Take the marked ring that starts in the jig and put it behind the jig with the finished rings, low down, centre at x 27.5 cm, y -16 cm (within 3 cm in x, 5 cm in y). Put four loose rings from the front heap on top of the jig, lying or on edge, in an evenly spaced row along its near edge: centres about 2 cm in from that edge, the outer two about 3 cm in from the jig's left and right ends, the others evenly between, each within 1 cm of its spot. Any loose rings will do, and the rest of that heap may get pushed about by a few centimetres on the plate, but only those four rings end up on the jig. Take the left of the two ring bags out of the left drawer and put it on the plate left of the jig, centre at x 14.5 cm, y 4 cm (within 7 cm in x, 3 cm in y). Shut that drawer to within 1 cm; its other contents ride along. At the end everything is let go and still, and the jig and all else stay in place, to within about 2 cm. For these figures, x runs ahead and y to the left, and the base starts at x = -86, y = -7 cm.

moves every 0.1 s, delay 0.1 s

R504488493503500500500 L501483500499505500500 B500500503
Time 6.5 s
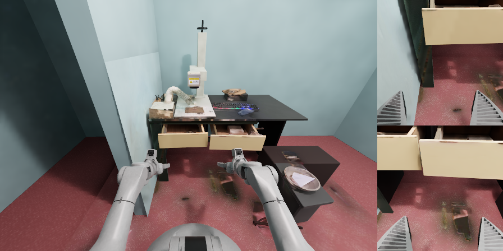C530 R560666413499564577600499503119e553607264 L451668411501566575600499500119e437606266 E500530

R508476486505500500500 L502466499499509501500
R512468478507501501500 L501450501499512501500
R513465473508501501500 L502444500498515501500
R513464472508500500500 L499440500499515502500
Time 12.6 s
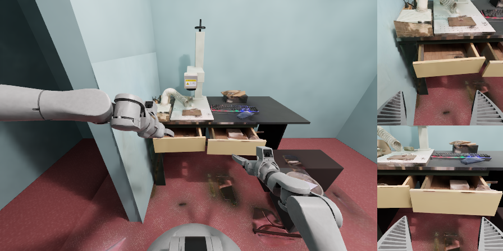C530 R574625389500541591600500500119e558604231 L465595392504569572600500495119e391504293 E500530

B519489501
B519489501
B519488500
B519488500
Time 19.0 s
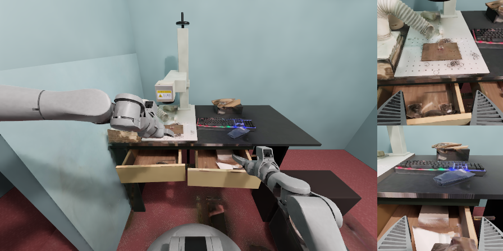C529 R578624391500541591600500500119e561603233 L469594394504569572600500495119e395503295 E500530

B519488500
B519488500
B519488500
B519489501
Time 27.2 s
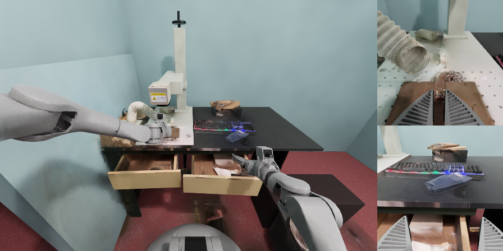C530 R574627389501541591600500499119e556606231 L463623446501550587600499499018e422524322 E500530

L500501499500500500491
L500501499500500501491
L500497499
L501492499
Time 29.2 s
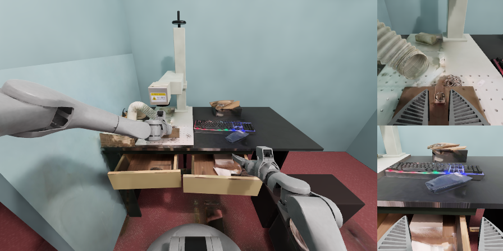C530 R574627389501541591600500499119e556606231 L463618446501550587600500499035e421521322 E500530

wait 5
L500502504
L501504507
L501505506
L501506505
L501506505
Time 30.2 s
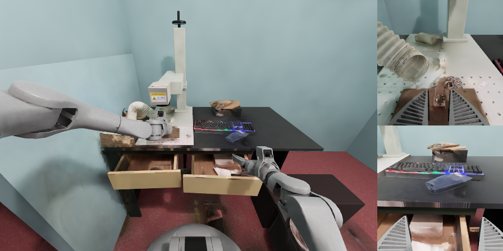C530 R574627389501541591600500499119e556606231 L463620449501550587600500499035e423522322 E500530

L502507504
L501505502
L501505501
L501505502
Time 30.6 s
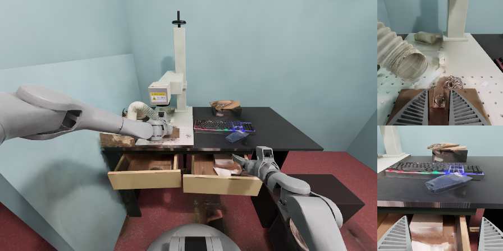C530 R574627389501541591600500499119e556606231 L463621450501550587600500499035e424524323 E500530

L501505501
L500503500
L500502500
hold
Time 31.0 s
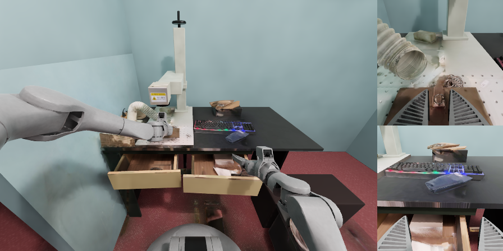C530 R574627389501541591600500499119e556606231 L464623450501550587600500499035e425525323 E500530

L500501500500501499474
L501501500500501499474
L499501500500500500488
L500501500500500500494
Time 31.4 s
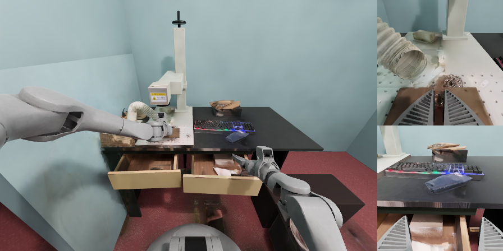C530 R574627389501541591600500499119e556606231 L464623450502550587600500498015e424525323 E500530

L500500500500500500494
L500500500500500500494
L500496500
L500492500
L500489500
L500487501
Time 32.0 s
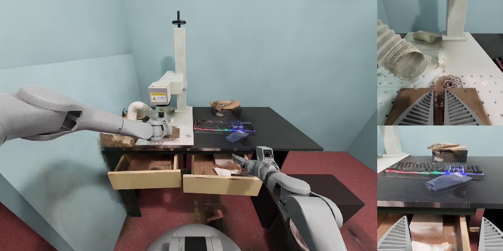C530 R574627389501541591600500499119e556606231 L464621450502550587600500498015e424524323 E500530

L500491501
L499495501
L499498500
hold
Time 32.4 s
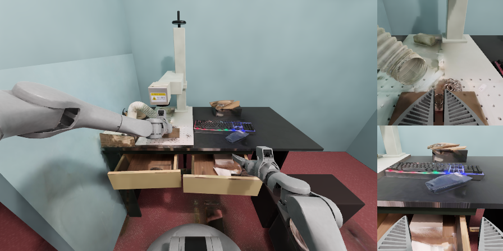C530 R574627389501541591600500499119e556606231 L464619450502550587600500498015e424522323 E500530

hold
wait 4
L506500502
L512499504
L515500504
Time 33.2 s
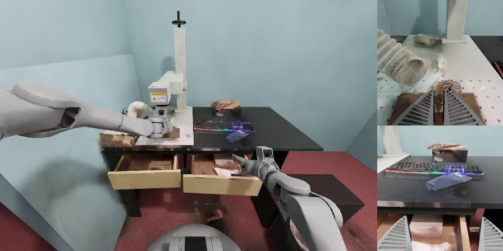C530 R574627389501541591600500499119e556606231 L466618451502550587600500499015e425522323 E500530

L515501504
L515502504
L511502503
L510502504
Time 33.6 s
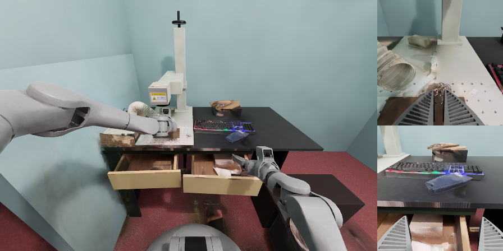C530 R574627389501541591600500499119e556606231 L471618453502550587600500498015e429523325 E500530

L511502507
L513502508
L514503508
L514503508
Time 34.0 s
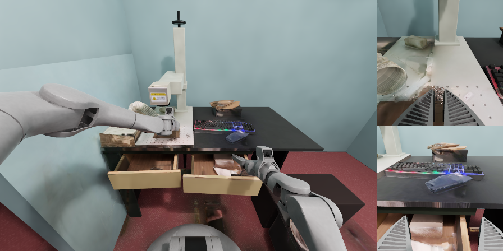C530 R574627389501541591600500499119e556606231 L475618456501550587600500499015e434524326 E500530

L514503508
L514503508
L510502505
L507503507
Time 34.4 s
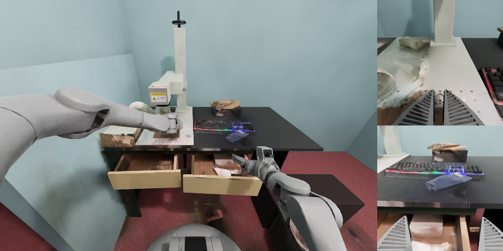C530 R574627389501541591600500499119e556606231 L479618459501550587600500499015e440526327 E500530

L505504511
L506506513
L506506513
L506506512e516514500
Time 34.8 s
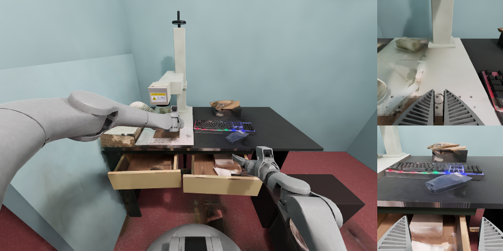C530 R574627389501541591600500499119e556606231 L480619464501550587600500499015e445529327 E500530

L506505510e513512500
L503511506499501501507
L503512506
L503509505
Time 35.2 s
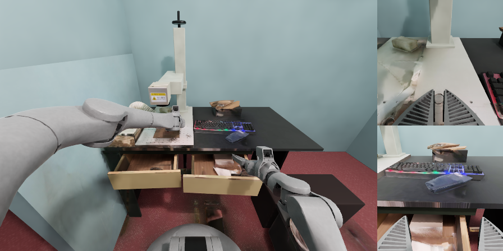C530 R574627389501541591600500499119e556606231 L481622468502550586600500498015e452534327 E500530

L503509502
L503510502
L502510502
L502506500500500500517
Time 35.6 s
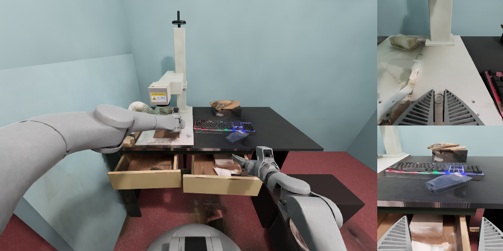C530 R574627389501541591600500499119e556606231 L482625469502550586600500498015e455537326 E500530

L502503499500500500517
L501501500500500500510
hold
hold
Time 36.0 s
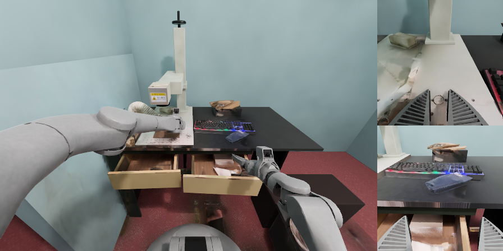C530 R574627389501541591600500499119e556606231 L482625469501550586600500499030e457538326 E500530

hold
hold
L501493495
L500487490
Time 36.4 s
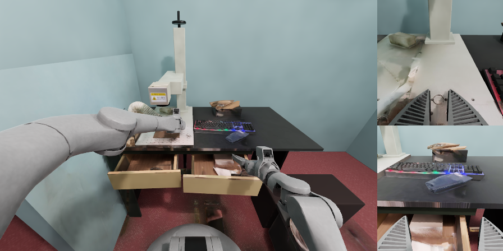C530 R574627389501541591600500499119e556606231 L483626468502551586600500498030e454536326 E500530

L497482491
L496482493
L497488497
L497494501
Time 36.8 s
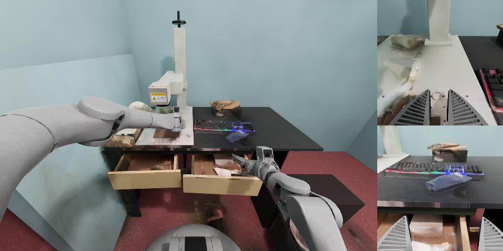C530 R574627389501541591600500499119e556606231 L483620464502551586600499498030e447531327 E500530

L497497501
L498498501
L498498501
L498498501
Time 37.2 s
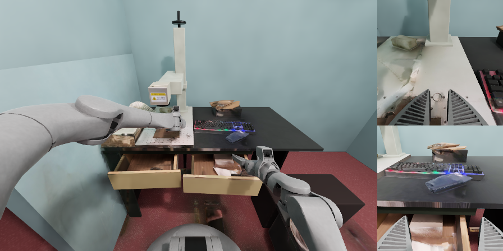C530 R574627389501541591600500499119e556606231 L483620464502551586600499498030e446531327 E500530

L499498501
hold
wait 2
L500500494500499500500
L500500488499498500500
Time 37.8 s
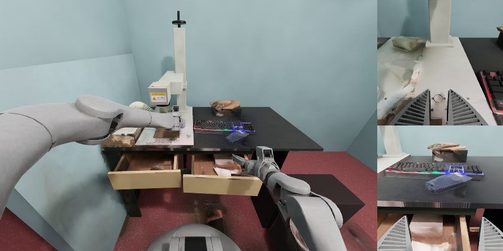C530 R574627389501541591600500499119e556606231 L482620464501550586600500499030e446530327 E500530

L501500486497498500500
L501500486497497499500
L501500485497497499500
L501500486498497499500
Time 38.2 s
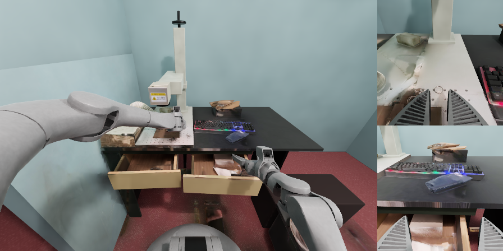C530 R574627389501541591600500499119e556606231 L482620458498554584600500503030e443528327 E500530

L501499487498497499500
L502500486497497499500
L502499485497497499500
L502499485498497499500
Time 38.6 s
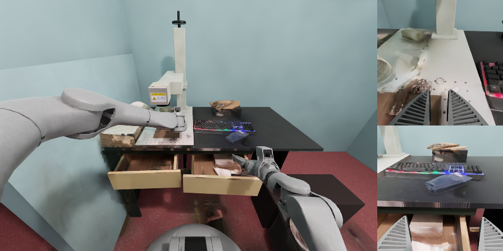C530 R574627389501541591600500499119e556606231 L483620452494556582600500507030e441526327 E500530

L502500485498497499500
L502500485497497499500
L502500486497497499500
L502500486497497499500
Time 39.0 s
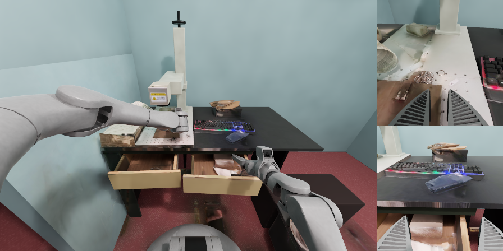C530 R574627389501541591600500499119e556606231 L483620445491559580599500512030e440524327 E500530

L506500487497497499500
L509500489497497499500
L512500489497497499500
L513501489497497499500e518489501
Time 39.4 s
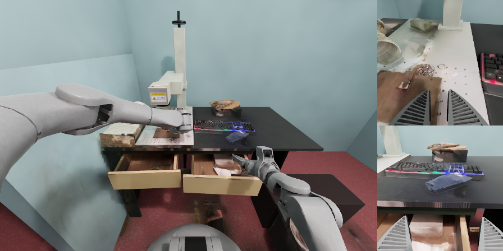C530 R574627389501541591600500499119e556606231 L485620441488562577599500516030e441522327 E500530

L513501490497497499500e520487501
L514493495499498499500
L510496494498497499500
L508500493498497499500
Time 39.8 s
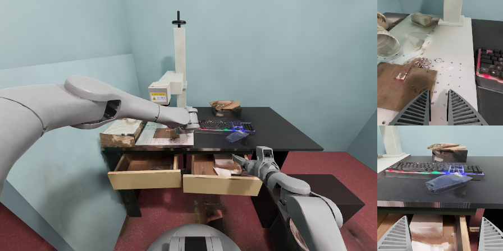C530 R574627389501541591600500499119e556606231 L489620438485565574598499520030e447519327 E500530

L507501494498498500500e516489499
L507502495e519487498
L512493502500499499500
L511496501
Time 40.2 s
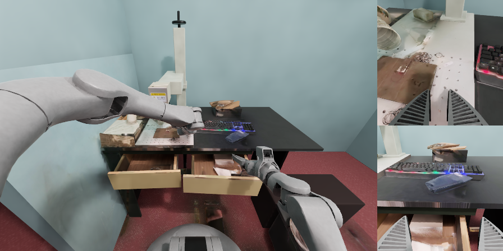C530 R574627389501541591600500499119e556606231 L491620436483566573597500523030e452517326 E500530

L508500499
L506502497498499500500e517492497
L506503497e520490496
L511493503
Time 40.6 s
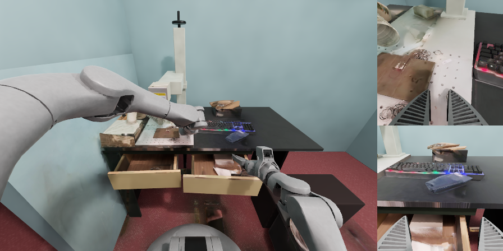C530 R574627389501541591600500499119e556606231 L493621436482568571597500524030e457515326 E500530

L509497501500499499500
L506501499
L507502497e513496497
L507503497498499500500e514496497
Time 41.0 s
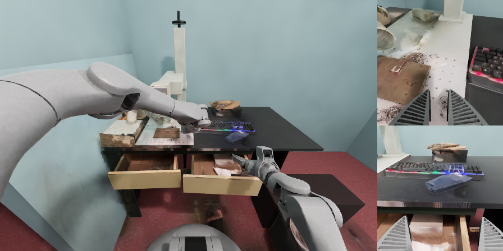C530 R574627389501541591600500499119e556606231 L494622435481568570597500526030e461514325 E500530

L509496501
L507500499498499499500
L506503497
L505503497
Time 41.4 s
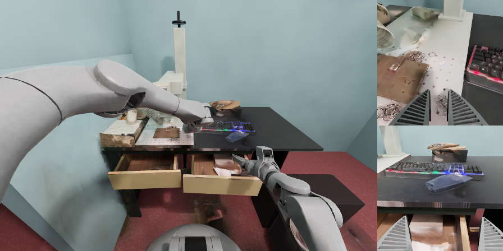C530 R574627389501541591600500499119e556606231 L497619436480569570596500527030e464514324 E500530

L503504497
L502503498
L502503498
L502503497
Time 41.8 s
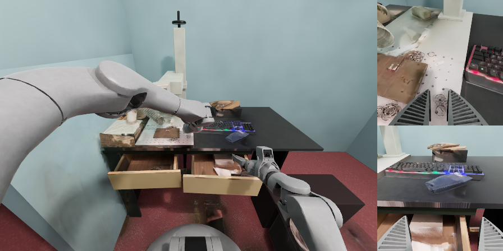C530 R574627389501541591600500499119e556606231 L497620436480569570596500527030e465514324 E500530

L502503497
L501502498
hold
hold
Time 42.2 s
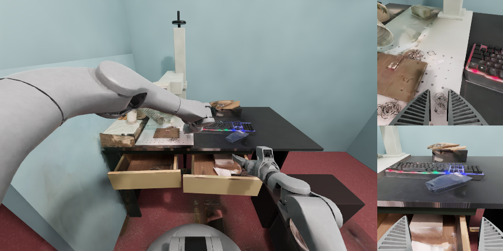C530 R574627389501541591600500499119e556606231 L498620436481569569596500527030e465514324 E500530

hold
L500502501
L499503502
L500503503
L500503504
L499503504
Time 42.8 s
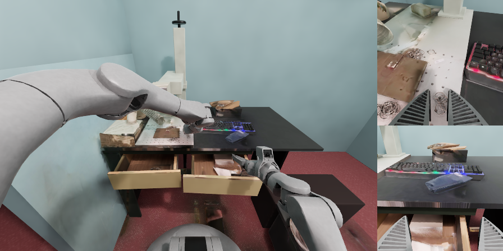C530 R574627389501541591600500499119e556606231 L498622436481570569596500527030e465515324 E500530

L499504503
L499504503
L499504504
L499503504
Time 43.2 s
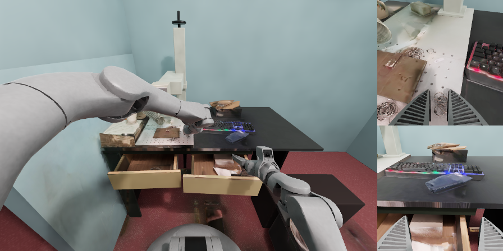C530 R574627389501541591600500499119e556606231 L497623437481570569596500527030e466517324 E500530

L499503504
L499503504
L499503503
L499503503
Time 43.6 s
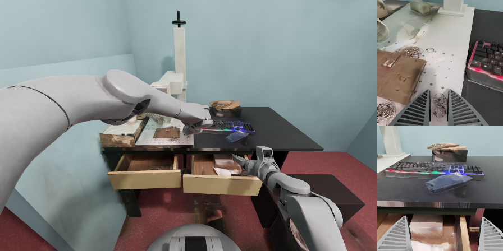C530 R574627389501541591600500499119e556606231 L497625438481570569596499527030e467518324 E500530

L499502502
L500501502
L500501502
hold
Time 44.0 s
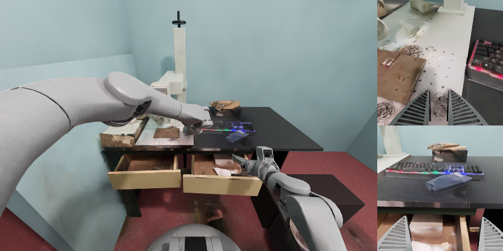C530 R574627389501541591600500499119e556606231 L497626438481570569596500527030e467519324 E500530

L499500502
L499500502
L499501502
L500500500
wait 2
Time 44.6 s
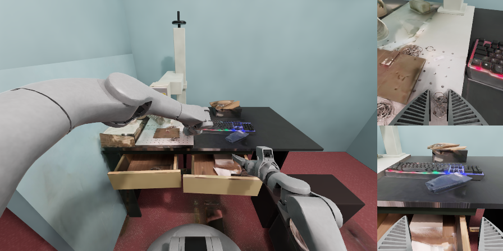C530 R574627389501541591600500499119e556606231 L497626438481570569596500527031e467520324 E500530

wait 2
L499500502
L498500503
L499501503
L499501502
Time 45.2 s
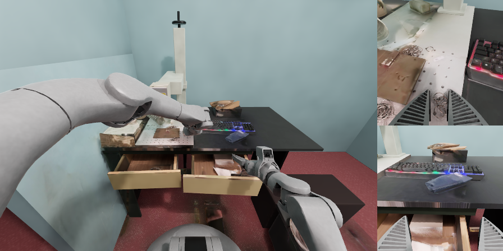C530 R574627389501541591600500499119e556606231 L497626439481570569596500527031e468520324 E500530

L499502501
L499502500
L499502500500500500478
L499502501500500500478
